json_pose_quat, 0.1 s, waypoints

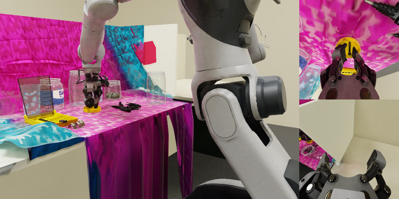R 351 -452 340, 89 37 -28, 37 -93 -3, 121. L 460 235 25, 0 0 -100, -97 -26 0, 15. Camera -429 1017 274, 58 -79 -19, -81 -59 0
{"right": {"position": [0.351, -0.452, 0.340], "rotation": [0.126, -0.786, -0.142, -0.588], "gripper": 0.121}, "left": {"position": [0.460, 0.235, 0.025], "rotation": [0.001, -0.794, 0.608, 0.003], "gripper": 0.015}}

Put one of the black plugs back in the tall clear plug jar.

{"left": {"position": [0.460, 0.234, 0.025], "rotation": [0.000, -0.793, 0.609, 0.003]}}
